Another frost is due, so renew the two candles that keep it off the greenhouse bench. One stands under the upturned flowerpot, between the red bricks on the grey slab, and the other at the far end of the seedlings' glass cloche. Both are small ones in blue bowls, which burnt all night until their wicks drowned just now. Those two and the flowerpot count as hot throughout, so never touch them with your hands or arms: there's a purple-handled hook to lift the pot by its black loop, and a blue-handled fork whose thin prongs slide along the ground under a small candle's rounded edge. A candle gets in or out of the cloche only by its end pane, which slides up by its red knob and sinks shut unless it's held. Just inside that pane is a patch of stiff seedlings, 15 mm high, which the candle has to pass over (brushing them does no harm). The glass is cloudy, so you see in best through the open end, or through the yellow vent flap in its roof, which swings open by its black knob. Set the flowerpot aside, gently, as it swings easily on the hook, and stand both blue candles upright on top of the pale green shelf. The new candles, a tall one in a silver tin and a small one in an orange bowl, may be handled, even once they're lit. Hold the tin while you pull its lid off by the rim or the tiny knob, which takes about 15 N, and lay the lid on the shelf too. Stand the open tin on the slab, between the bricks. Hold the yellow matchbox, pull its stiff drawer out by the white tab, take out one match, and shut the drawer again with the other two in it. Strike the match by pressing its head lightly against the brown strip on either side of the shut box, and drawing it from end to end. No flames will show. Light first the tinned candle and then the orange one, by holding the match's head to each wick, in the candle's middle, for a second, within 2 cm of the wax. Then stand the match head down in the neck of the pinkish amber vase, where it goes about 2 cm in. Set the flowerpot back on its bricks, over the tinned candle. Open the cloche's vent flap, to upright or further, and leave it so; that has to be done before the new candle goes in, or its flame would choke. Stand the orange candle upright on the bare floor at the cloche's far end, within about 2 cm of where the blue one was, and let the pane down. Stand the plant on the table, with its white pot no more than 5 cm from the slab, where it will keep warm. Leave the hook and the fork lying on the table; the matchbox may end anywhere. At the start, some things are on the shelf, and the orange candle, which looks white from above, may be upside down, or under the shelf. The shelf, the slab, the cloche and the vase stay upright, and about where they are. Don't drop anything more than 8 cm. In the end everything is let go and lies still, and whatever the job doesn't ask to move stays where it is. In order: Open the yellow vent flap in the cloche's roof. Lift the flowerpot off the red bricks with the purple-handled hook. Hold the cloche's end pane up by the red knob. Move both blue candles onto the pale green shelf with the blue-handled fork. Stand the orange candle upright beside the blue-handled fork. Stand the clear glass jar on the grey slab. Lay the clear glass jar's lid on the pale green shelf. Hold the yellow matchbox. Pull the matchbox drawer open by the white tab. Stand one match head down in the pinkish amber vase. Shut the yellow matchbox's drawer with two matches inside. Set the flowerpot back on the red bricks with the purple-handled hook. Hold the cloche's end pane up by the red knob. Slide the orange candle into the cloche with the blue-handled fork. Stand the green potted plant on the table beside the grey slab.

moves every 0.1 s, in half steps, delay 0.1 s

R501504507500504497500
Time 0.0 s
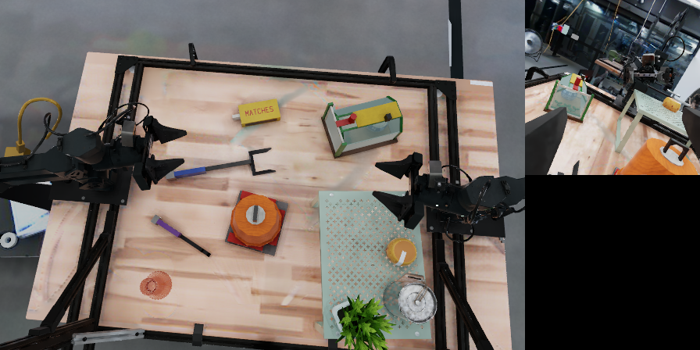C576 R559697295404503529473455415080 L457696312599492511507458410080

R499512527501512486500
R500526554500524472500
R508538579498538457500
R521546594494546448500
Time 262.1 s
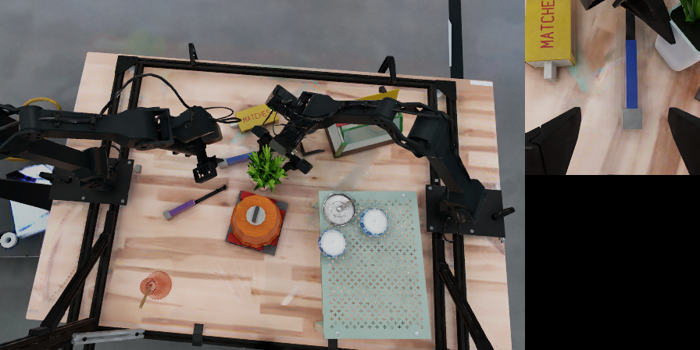C576 R499741308443547433576500435053 L471729321551585514525500403060

R500500500500500500519
hold
hold
hold
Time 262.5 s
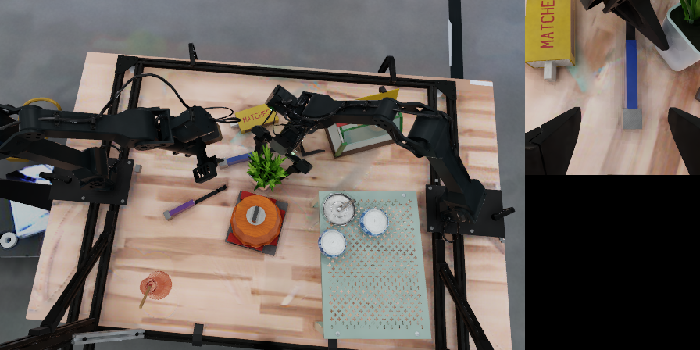C576 R499741308443547433576500435075 L471729321551585514525500403060

hold
R506494508
R514490517
R514486520
R512486518
R511484517
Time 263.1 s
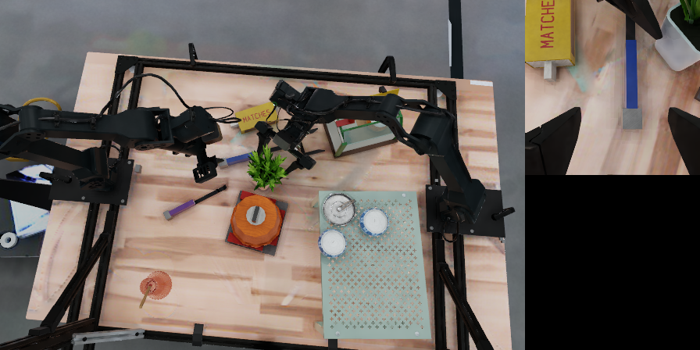C576 R502740311443548433576500435075 L471729321551585514525500403060

R511488514
R510488512
R509488511
R508488509
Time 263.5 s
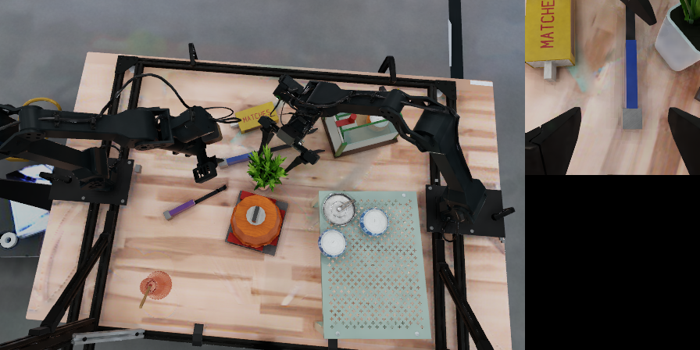C576 R504738314443547433576500435075 L471729321551585514525500403060

R506492511
R505492509
R505492509
R504494507
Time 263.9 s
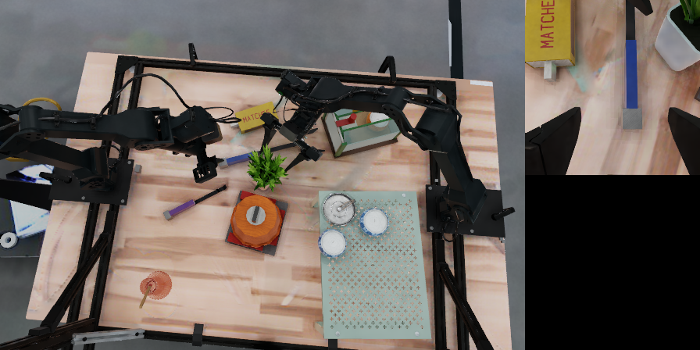C576 R505736315443547433576500435075 L471729321551585514525500403060

R504492505
R505494506
R505494506
R504494507
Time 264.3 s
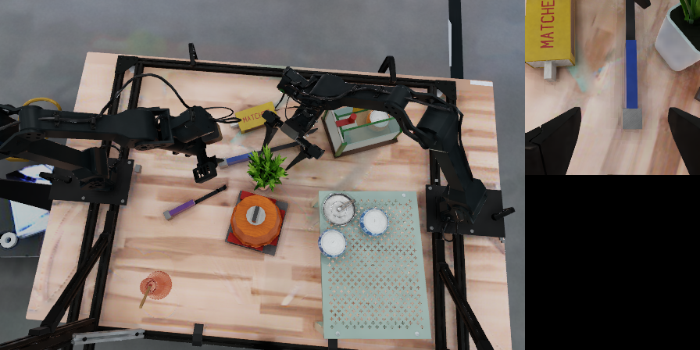C576 R506735316443547433576500435075 L471729321551585514525500403060

R504492507
R504494507
R504494505
R505494506
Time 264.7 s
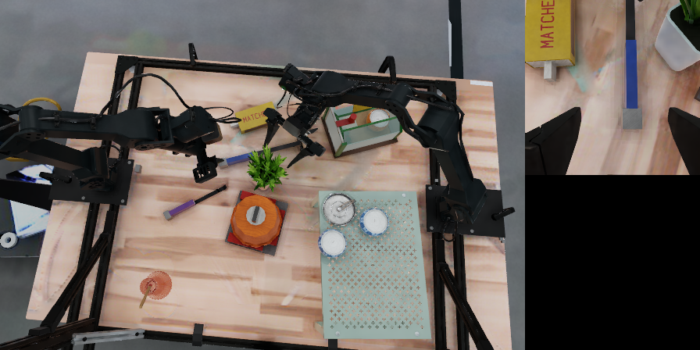C576 R507734318443547433576500435075 L471729321551585514525500403060

R505494506
R502492506
R500496503
hold
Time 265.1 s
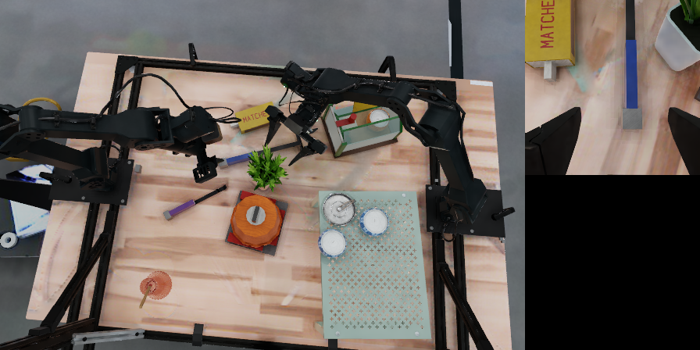C576 R508734319443547433576500435075 L471729321551585514525500403060

hold
hold
hold
hold
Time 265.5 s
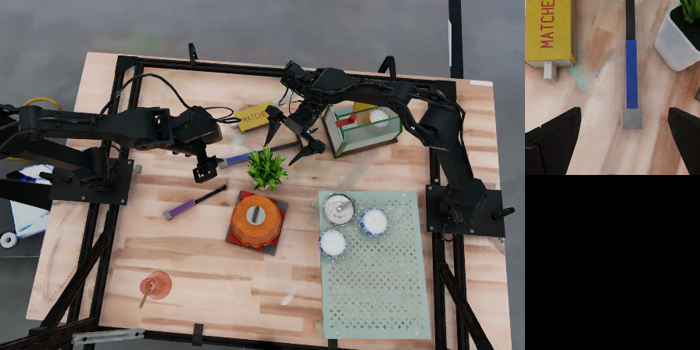C576 R508733319443547433576500435075 L471729321551585514525500403060

hold
hold
hold
hold
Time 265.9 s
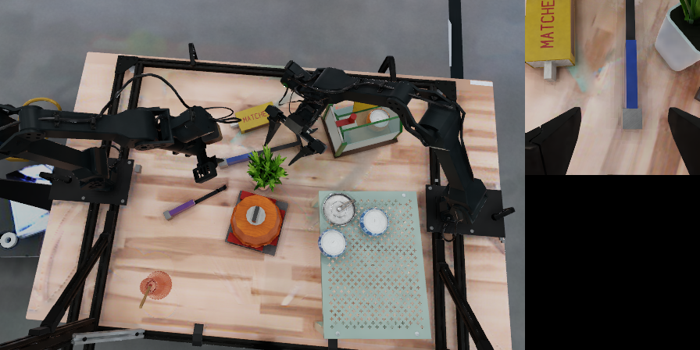C576 R508733319443547433576500435075 L471729321551585514525500403060

hold
hold
hold
hold
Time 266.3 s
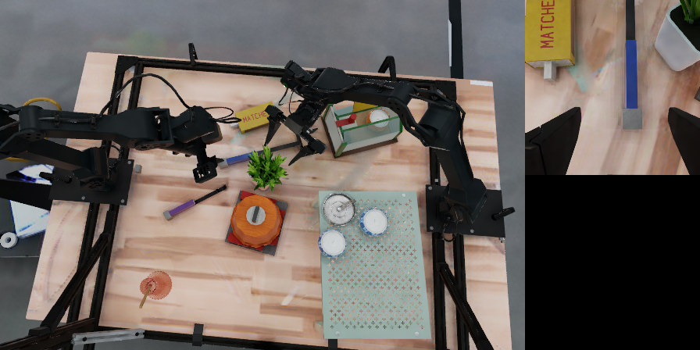C576 R508733319443547433576500435075 L471729321551585514525500403060

done
